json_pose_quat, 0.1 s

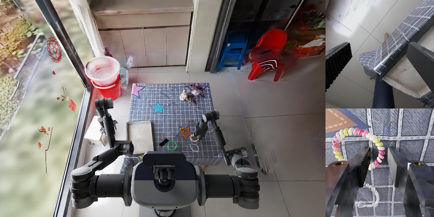R 458 -279 14, 0 0 -100, 0 -100 0, 26. L 446 413 159, -9 -1 -100, 66 -75 -5, 74. Camera -157 -2 1401, 55 1 -84, 0 -100 -1
{"right": {"position": [0.458, -0.279, 0.014], "rotation": [0.002, -1.000, 0.002, 0.001], "gripper": 0.026}, "left": {"position": [0.446, 0.413, 0.159], "rotation": [0.009, -0.935, -0.352, 0.043], "gripper": 0.074}}

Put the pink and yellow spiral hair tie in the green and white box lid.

{"right": {"position": [0.459, -0.280, 0.014], "rotation": [0.001, -1.000, -0.001, 0.000], "gripper": 0.000}, "left": {"rotation": [0.009, -0.935, -0.351, 0.042], "gripper": 0.073}}
